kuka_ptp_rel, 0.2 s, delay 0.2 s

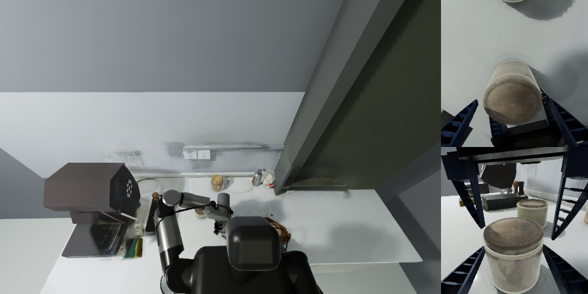R joints 8 -26 23 -99 65 -45 -19, 274 19 49, 37 92 -11, 93 -38 0, 84. L joints -94 43 -88 -114 -94 -71 127, 280 34 86, 0 0 -100, 77 -64 0, 101. Camera -71 74 1200, 67 -2 -74, -2 -100 1

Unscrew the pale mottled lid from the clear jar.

R: PTP_REL {A1 -0.03, A2 0.03, A3 -0.03, A4 0.08, A5 -0.14, A6 -0.08, A7 -0.04}
R: GRIP(71.5)
L: PTP_REL {A1 -0.60, A2 0.10, A3 -0.61, A4 -0.16, A5 0.21, A6 0.54, A7 -0.20}
L: GRIP(70.4)
